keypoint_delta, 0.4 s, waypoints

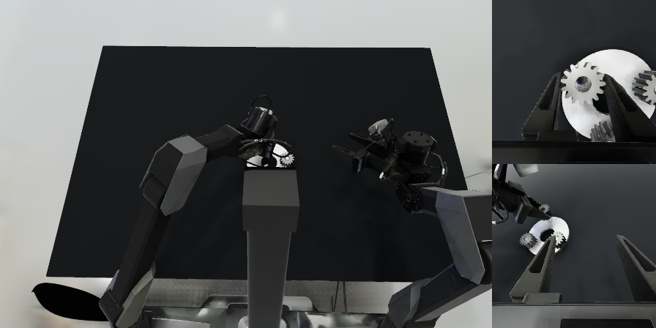R 242 754 376, -64 37 67, 76 21 61, 63. L 25 874 431, 19 86 47, 93 0 -37, 42. Camera 923, -2 92 39, 100 2 0

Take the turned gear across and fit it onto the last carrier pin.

R500500500497499497503501503 L501515500486502502513502492
